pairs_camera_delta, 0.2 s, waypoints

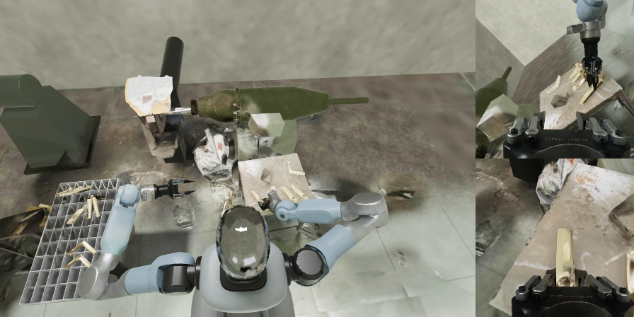R 129 242 1439, -32 1 95, 84 -45 29, 27. L -218 136 1243, 89 -9 45, 4 99 12, 46. Camera 1352, -1 -55 -83

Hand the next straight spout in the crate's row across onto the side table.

R: position x=+1 y=+1 z=+0 rotation rx=+0.0 ry=-0.1 rz=-0.2 grip=-27 | L: position x=+0 y=+0 z=+0 rotation rx=-0.1 ry=-0.1 rz=-0.1 grip=+1
